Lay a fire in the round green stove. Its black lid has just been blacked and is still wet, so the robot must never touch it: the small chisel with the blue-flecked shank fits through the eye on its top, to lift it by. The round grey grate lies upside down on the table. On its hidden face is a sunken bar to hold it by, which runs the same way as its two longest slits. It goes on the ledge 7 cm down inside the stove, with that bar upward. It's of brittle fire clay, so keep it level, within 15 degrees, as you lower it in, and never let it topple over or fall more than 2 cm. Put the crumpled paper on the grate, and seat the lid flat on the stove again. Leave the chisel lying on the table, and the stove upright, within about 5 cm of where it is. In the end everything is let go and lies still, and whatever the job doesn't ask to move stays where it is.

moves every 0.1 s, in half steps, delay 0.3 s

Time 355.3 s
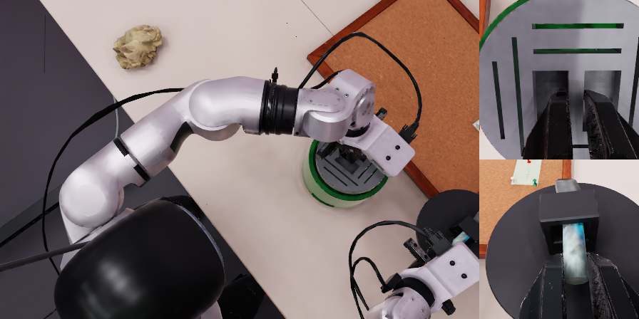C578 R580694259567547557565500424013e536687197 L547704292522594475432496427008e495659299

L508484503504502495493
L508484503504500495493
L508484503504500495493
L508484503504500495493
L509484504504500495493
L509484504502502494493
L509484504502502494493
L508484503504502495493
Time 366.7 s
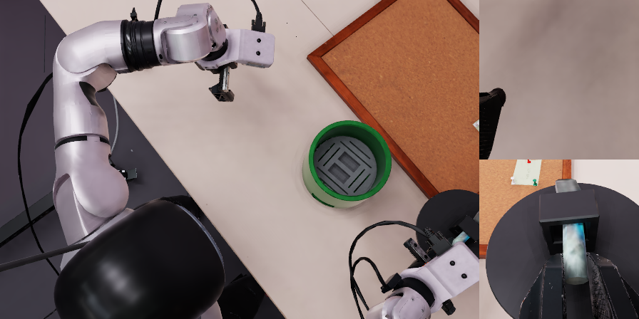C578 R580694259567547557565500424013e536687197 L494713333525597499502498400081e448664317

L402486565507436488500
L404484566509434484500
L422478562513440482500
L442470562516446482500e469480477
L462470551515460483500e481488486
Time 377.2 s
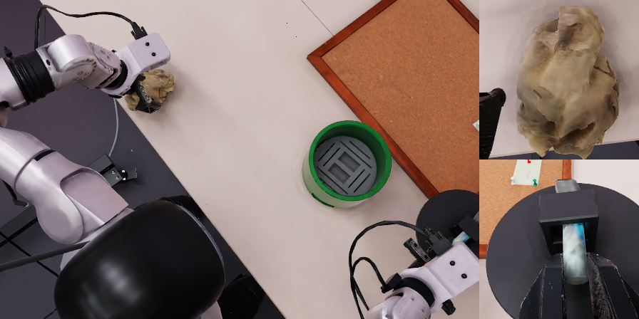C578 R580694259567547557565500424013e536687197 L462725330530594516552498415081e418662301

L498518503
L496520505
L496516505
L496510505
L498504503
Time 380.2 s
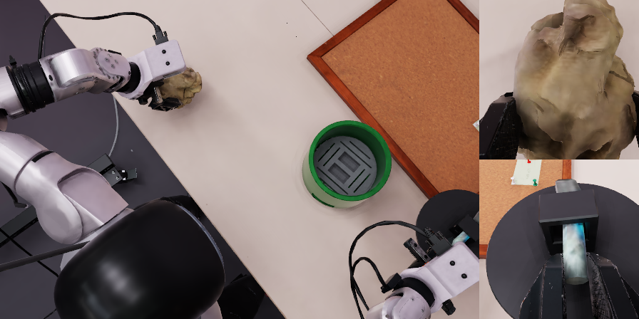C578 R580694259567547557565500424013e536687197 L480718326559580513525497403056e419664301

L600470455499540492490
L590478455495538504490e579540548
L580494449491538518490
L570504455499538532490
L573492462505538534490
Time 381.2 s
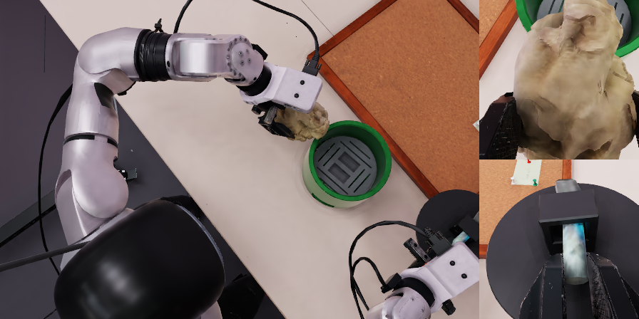C578 R580694259567547557565500424013e536687197 L530699305554579472453500412056e464665316

L559506474523524527490
L542504486517514520490
L533498492515512513490
L518494503511504506490
L510490507508502499490
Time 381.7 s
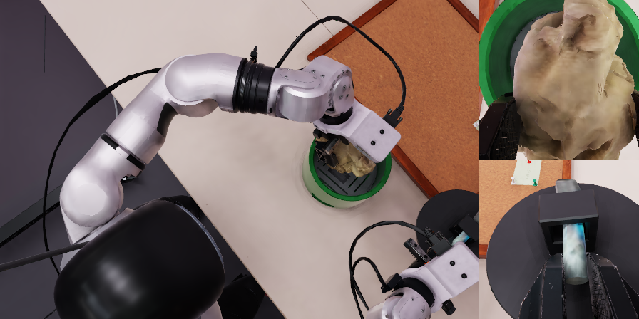C578 R580694259567547557565500424013e536687197 L545701293526593473433497426056e489657305

L505488506
L506488502
L506488499
L506488499
L506488499
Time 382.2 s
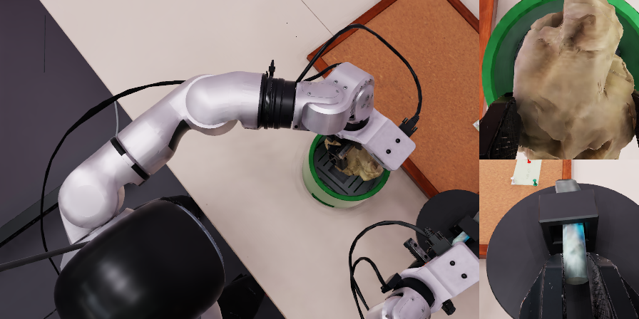C578 R580694259567547557565500424013e536687197 L547701294523594475433497426056e494656299

L506488499
L506488499
L506488499
L506488499
L506488499
L504492501
L504492501
L504492501
L504492498
L504492498
L504492498
L506492499
L506492499
L504492498
L504492498
L504492498
L504490501
L504492501
L506504499
L506516499
L504526498
L506528495
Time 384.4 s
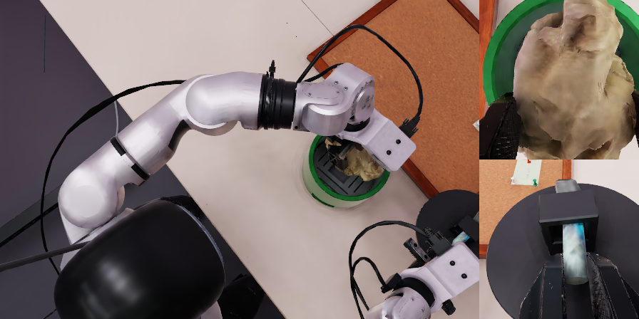C578 R580694259567547557565500424013e536687197 L547701294523594476432498426056e494657299

L508526493503504500490
L508526493504504501490
L507528498508502503490
L506530502509500504490
L506528502509500504490
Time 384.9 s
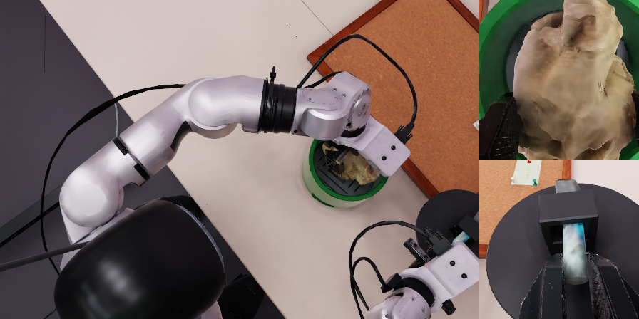C578 R580694259567547557565500424013e536687197 L547709293522595476432497427056e495661299

L505524504508500503490
L505518504506502502490
L505508504
L505508504
L503510502504502501490
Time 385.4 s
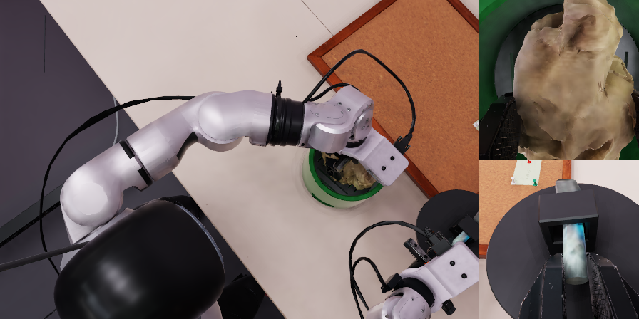C578 R580694259567547557565500424013e536687197 L547715293518596480432497427056e497663296

L503514500506502502490
L504512501506502502490
L503508502506500502490
L502502504
hold
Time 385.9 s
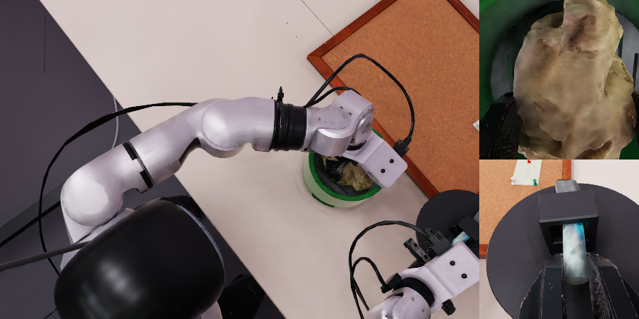C578 R580694259567547557565500424013e536687197 L548718293517597481432498427056e498665294

hold
L502498504
L502498504
hold
hold
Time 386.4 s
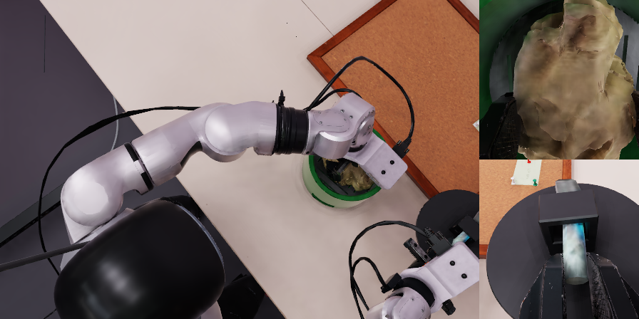C578 R580694259567547557565500424013e536687197 L548719293516597482432498426056e498666293

hold
L503496500
L503496500
hold
hold
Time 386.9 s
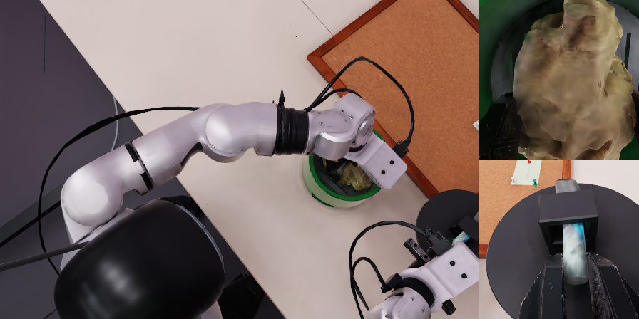C578 R580694259567547557565500424013e536687197 L548719293516597483432498427056e498666293

hold
L500500500500502500514
L500500500500502500509
L500500500500500500506
hold
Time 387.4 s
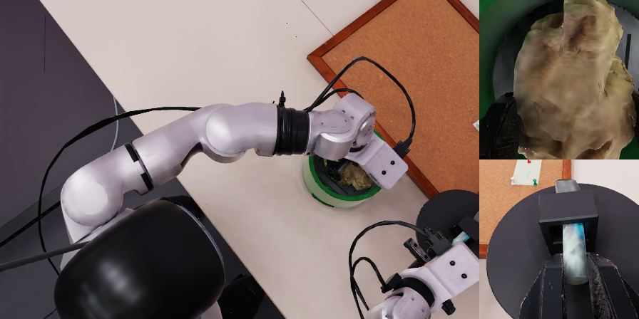C578 R580694259567547557565500424013e536687197 L548719293516597483432499427057e498666292

hold
hold
hold
hold
L498478499
L498456499
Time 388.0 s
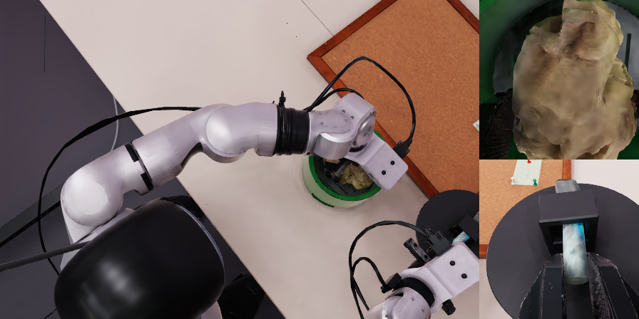C578 R580694259567547557565500424013e536687197 L548719293516597483432499427065e498665293

L497440500
L494440498
L465446514491488486500
L438454526486474472500
L409464525480468463500
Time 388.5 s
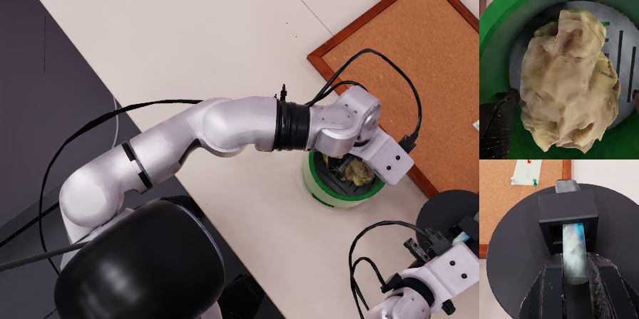C578 R580694259567547557565500424013e536687197 L548711294517597485432500427065e496662295

L403468503478474459500
L395466517480468456500
L397460521482466454500
L397460526484464454500
L397458531487462450500
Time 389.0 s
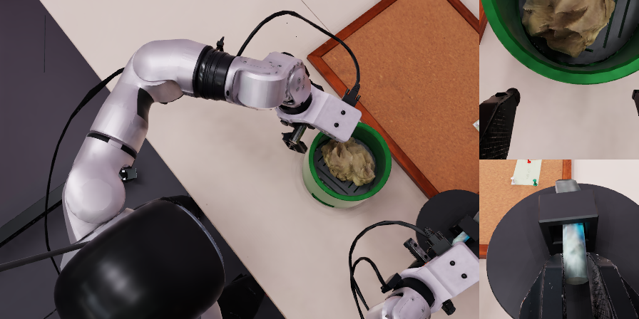C578 R580694259567547557565500424013e536687197 L527706305542589482456502410065e468666314

L401462534490458450500
L408456537494456448500e335522413
L453450530503472460500e404510439
L493448522512490474500
L512464511511502486500
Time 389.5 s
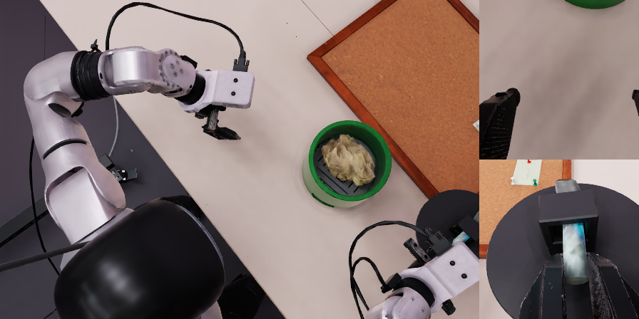C578 R580694259567547557565500424013e536687197 L501708311565575487487494401065e435677312

L499492502
L496498502
L496500502
L494500501
L494502501
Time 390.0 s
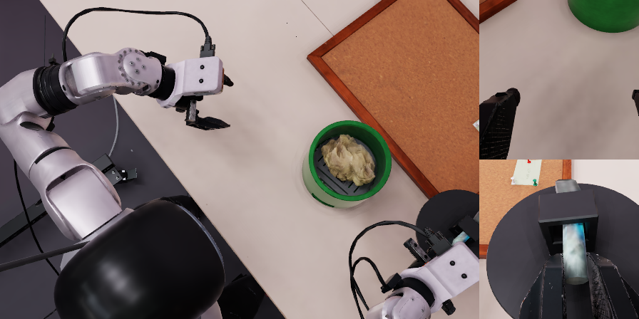C578 R580694259567547557565500424013e536687197 L499701314576564495494498400065e425678305

L494502501
L497502500
L496502499
L496502499
L496502499
L496502499
L496502499
L496502499
L496502499
L496502499
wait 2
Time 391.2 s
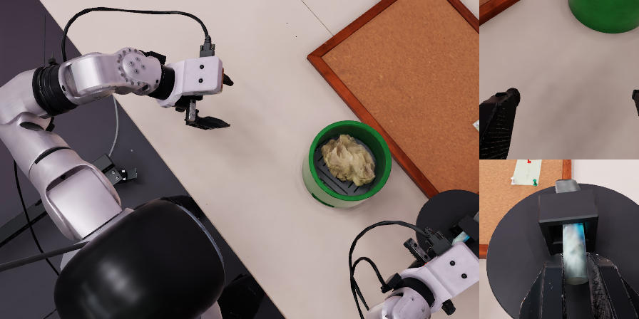C578 R580694259567547557565500424013e536687197 L498701314576564495494498400065e425678305

hold
hold
hold
hold
R495500504500498500490
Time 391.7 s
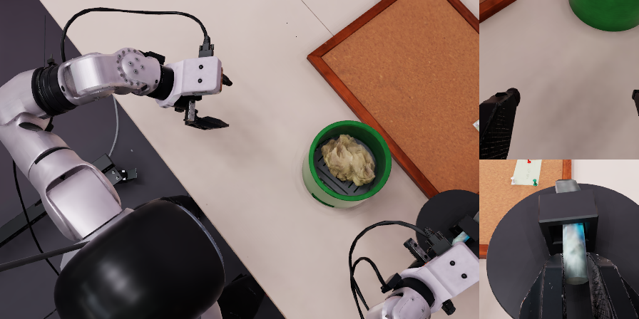C578 R580694259567547557565500424013e536687197 L498701314576565495495498400065e425678305

R488500509500496500490
R475498521500494500490
R463500530500490503490
R449500539499486502490
R444502543499486502490
R437502548499484502490
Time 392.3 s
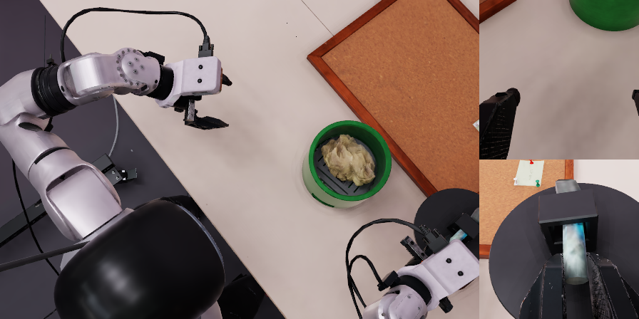C578 R578693261566547559566501425013e536687199 L498701314576565495495499400065e424678305

R437502548499484502490
R436502547499484502490
R436502547499484502490
R436502547499484502490
R438504546497484500490
